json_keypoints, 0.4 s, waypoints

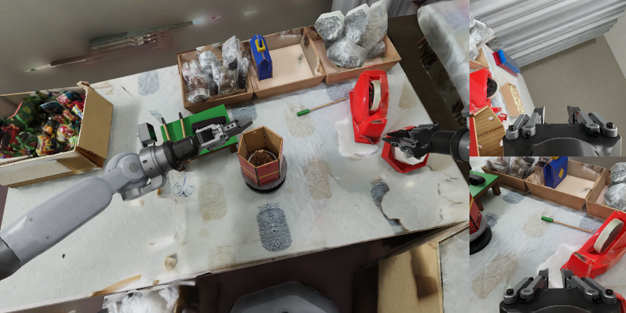R 406 -440 152, 63 30 -71, 41 -91 -2, 20. L 483 -103 301, 5 -99 10, -34 7 94, 36. Camera 137 -56 851, 45 0 -89, -27 -95 -14
{"right": {"points": [329.9, -475.2, 238.1, 398.0, -421.7, 152.7, 414.0, -457.9, 152.0]}, "left": {"points": [476.6, 16.2, 290.1, 473.4, -101.1, 327.5, 492.4, -105.1, 275.5]}}

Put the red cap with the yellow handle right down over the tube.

{"right": {"points": [277.9, -519.7, 211.9, 351.3, -493.1, 118.6, 354.5, -532.5, 118.3]}, "left": {"points": [476.3, 15.3, 290.6, 472.9, -101.7, 328.9, 492.3, -106.0, 276.6]}}
